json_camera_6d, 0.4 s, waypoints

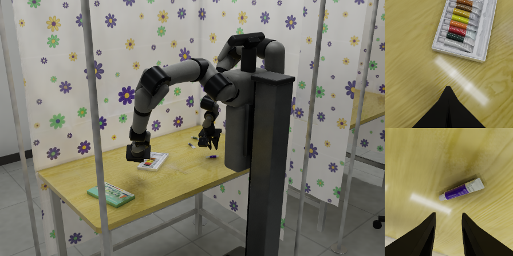R 104 95 1965, 22 84 49, -89 -3 45, 28. L -229 144 1761, 0 50 87, 100 0 0, 0. Camera 823, 0 -94 -34
{"right": {"position": [0.104, 0.095, 1.965], "rotation": [-0.388, 0.537, -0.749, -0.895, -0.025, 0.445], "gripper": 0.028}, "left": {"position": [-0.229, 0.144, 1.761], "rotation": [0.004, -0.866, 0.499, 1.000, 0.004, -0.001], "gripper": 0.000}}

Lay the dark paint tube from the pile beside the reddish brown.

{"right": {"position": [0.103, 0.096, 1.971], "rotation": [-0.708, 0.498, -0.501, -0.641, -0.157, 0.751], "gripper": 0.030}, "left": {"position": [-0.229, 0.144, 1.761], "rotation": [0.005, -0.866, 0.500, 1.000, 0.005, -0.001], "gripper": 0.000}}
